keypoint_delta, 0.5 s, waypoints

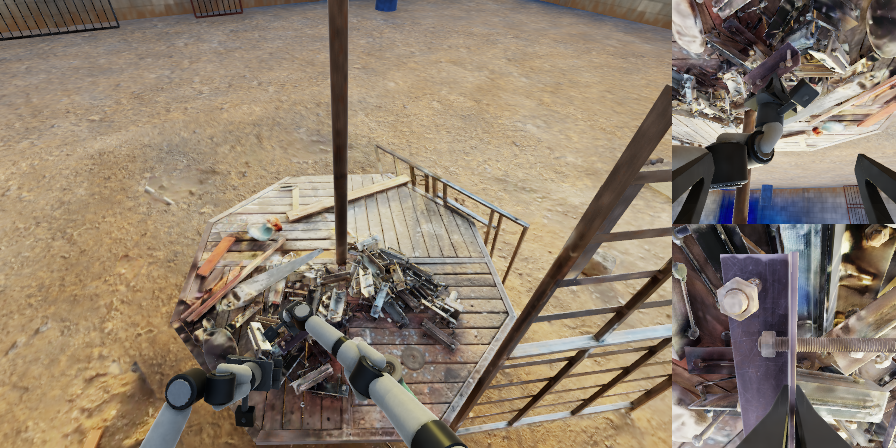R -131 1113 557, -1 100 5, -64 -5 77, 3. L -179 853 327, 7 83 55, -100 3 8, 89. Camera 1278, 1 71 71, 100 -2 0

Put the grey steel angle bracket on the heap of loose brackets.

R499520505495500505501500499
